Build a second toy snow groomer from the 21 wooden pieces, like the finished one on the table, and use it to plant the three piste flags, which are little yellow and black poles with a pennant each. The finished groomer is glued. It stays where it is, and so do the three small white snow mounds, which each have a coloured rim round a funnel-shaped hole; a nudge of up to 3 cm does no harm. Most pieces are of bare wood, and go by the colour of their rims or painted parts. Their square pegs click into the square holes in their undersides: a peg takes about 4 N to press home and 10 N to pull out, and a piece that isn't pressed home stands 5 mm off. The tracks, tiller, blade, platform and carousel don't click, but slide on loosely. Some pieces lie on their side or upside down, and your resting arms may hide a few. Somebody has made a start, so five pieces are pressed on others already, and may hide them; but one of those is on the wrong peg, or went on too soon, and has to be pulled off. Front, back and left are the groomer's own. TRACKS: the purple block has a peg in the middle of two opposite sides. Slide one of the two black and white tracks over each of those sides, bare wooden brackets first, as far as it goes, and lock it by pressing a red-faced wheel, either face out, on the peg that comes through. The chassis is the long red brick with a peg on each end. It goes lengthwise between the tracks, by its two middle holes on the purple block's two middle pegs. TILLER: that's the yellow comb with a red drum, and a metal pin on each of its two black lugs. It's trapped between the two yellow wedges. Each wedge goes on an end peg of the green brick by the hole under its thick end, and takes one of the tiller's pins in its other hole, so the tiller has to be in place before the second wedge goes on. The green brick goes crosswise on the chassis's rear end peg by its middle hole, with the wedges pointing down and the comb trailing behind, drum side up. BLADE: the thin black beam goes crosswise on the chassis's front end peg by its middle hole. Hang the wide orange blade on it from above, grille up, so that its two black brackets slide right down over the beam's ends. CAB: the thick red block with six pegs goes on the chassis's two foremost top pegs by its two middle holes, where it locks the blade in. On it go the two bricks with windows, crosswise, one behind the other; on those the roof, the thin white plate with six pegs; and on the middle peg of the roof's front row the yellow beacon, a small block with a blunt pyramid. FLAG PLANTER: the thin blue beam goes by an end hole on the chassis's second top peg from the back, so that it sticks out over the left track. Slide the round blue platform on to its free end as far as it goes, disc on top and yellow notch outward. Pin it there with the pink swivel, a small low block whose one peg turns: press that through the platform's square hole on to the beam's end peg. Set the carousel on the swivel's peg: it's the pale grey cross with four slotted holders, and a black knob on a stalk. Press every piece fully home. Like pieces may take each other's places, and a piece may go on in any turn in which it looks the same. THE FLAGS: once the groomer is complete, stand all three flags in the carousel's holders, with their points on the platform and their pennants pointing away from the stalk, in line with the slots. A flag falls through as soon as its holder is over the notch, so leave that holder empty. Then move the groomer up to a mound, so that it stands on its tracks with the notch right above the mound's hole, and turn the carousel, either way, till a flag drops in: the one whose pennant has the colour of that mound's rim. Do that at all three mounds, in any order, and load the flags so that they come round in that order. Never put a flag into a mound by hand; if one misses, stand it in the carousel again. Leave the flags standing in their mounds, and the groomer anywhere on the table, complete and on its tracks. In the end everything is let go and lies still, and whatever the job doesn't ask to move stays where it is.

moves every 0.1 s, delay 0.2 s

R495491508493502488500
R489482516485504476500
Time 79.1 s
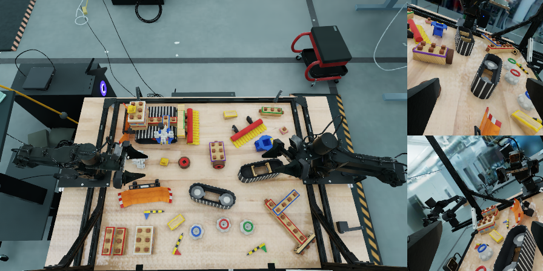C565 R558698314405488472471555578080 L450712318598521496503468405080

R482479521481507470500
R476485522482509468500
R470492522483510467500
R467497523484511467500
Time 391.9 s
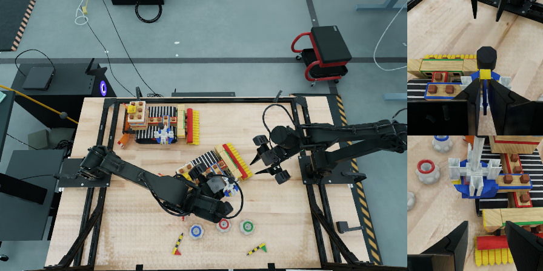C565 R547711313436573478457490590033 L519702298561567543553505415007

L501500498495500501493
hold
hold
hold
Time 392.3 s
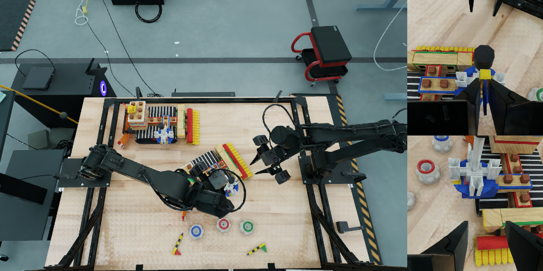C565 R547711313436573478457490590033 L519702297560571537553500415007

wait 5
L499502502498500500493
L499505502497501500493
L500507501
L500507500
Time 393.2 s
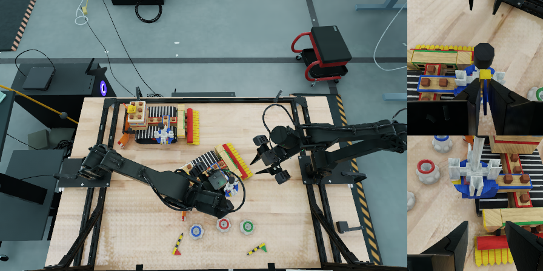C565 R547711313436573478457490590033 L519703298559572537553499415007

L500506500
L500507500
L500508500
L500510500
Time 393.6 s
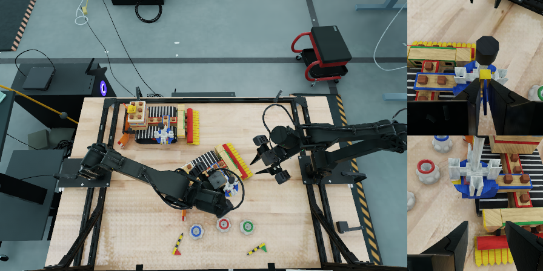C565 R547711313436573478457490590033 L519706298560572535553498415007

L500511499
L500510499
L500509499
L500508500
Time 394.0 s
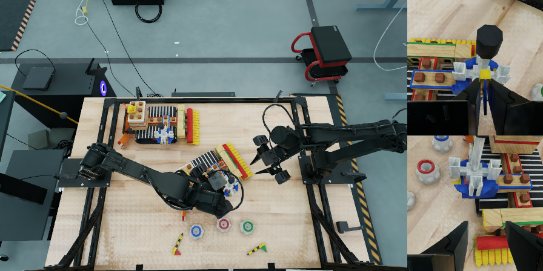C565 R547711313436573478457490590033 L519710298560572535553498415007

L500505500
hold
hold
hold
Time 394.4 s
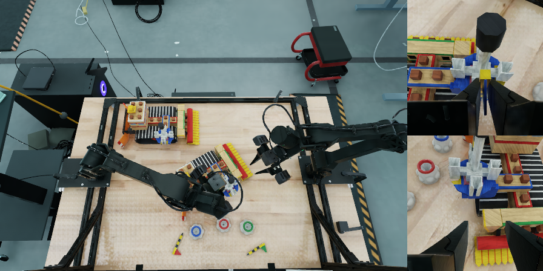C565 R547711313436573478457490590033 L519712298560572535553498415007

hold
L500500500499500500519
L500500500499500500519
L500500500500500500516
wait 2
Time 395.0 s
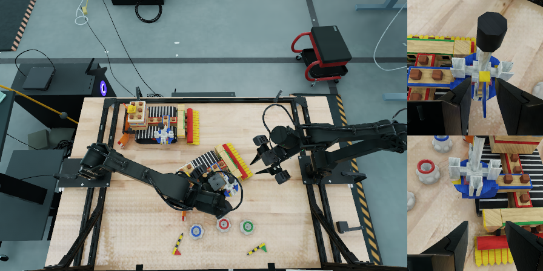C565 R547711313436573478457490590033 L519712298560572535553498415024

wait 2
L495495497
L490489494
L484481490
L480476488
